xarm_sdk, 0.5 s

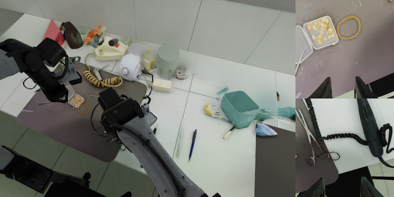R 234 -1 130, 7 5 -100, -35 -93 -7, 41. L 282 307 133, 2 -4 -100, -47 -88 2, 27. Camera 101 -119 720, 45 18 -88, 38 -93 0
right.set_servo_cartesian([233.8, -1.4, 129.5, -176.1, -2.7, -21.0])
right.set_gripper_position(351)
left.set_servo_cartesian([282.2, 306.6, 132.6, 178.8, -2.0, -28.1])
left.set_gripper_position(235)

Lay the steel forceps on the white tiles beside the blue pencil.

right.set_servo_cartesian([219.1, 92.6, 104.8, -172.0, 0.7, -23.4])
right.set_gripper_position(355)
left.set_servo_cartesian([285.8, 310.6, 142.6, 179.7, -4.0, -27.5])
left.set_gripper_position(234)
